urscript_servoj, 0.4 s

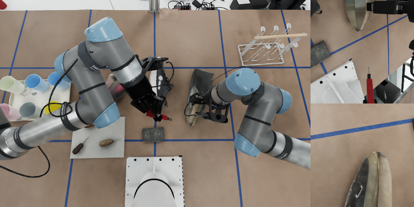R joints 29 -76 119 -86 111 -98, 346 -218 119, 3 12 -99, 21 97 12, 88. L joints -35 -133 -107 -93 -154 -60, 260 -12 301, -54 -43 -72, -18 -78 60, 11. Camera 150 0 859, 27 -1 -96, -1 -100 1
servoj([0.5070, -1.3220, 2.0798, -1.5049, 1.9308, -1.7080]) # right
rq_move(0) # right
servoj([-0.6034, -2.3249, -1.8671, -1.6315, -2.6879, -1.0402]) # left
rq_move(224) # left

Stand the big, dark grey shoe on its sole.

servoj([0.4946, -1.3233, 2.0350, -1.4554, 1.9221, -1.6941]) # right
rq_move(1) # right
rq_move(255) # left
